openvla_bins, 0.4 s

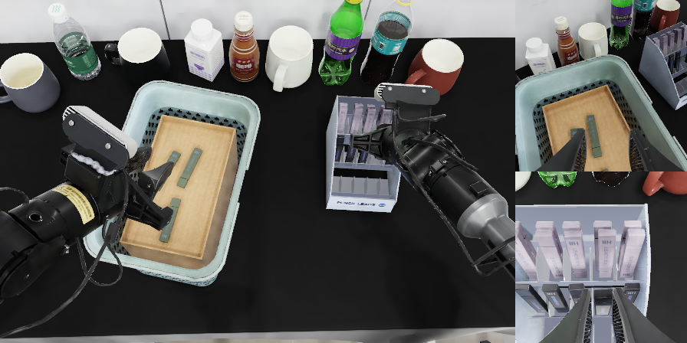R 212 -59 804, 3 -23 97, 100 6 -1, 13. L -126 -11 607, 44 -37 82, 83 52 -21, 29. Camera 856, 1 -41 -91

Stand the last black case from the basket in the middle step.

129 138 150 129 129 129 20 128 128 128 128 128 128 76
